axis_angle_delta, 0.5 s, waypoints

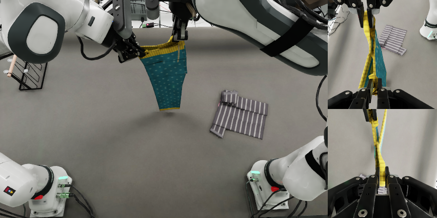R 357 -58 594, 12 9 -99, 99 2 12, 12. L 338 51 550, 14 -57 -81, -99 -8 -11, 12. Camera -66 -7 1043, 39 -2 -92, -3 -100 1

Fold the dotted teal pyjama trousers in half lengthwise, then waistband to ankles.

right position: -0.7 0.5 0.6; rotation: 0.25 -0.06 0.97 4.4; gripper: 0.0
left position: -0.5 0.6 0.9; rotation: 0.72 -0.52 0.45 1.4; gripper: 0.0
